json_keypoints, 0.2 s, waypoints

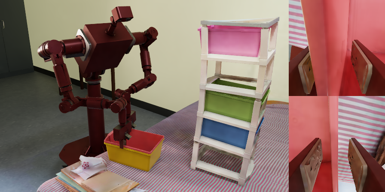R 358 -144 156, -1 0 -100, 37 -93 0, 26. L 206 27 121, -5 10 -99, 38 -92 -11, 30. Camera 1510 -999 1000, -70 63 -34, 67 75 0
{"right": {"points": [358.8, -144.2, 275.6, 349.5, -123.0, 155.6, 366.7, -165.6, 155.5]}, "left": {"points": [212.1, 14.7, 240.1, 215.9, 4.1, 118.0, 196.6, 50.3, 123.8]}}

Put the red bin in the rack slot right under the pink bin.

{"right": {"points": [358.2, -143.9, 278.0, 354.7, -134.3, 158.0, 362.3, -152.8, 158.0]}, "left": {"points": [212.7, 14.7, 243.4, 212.3, 13.9, 122.5, 201.4, 40.3, 125.8]}}
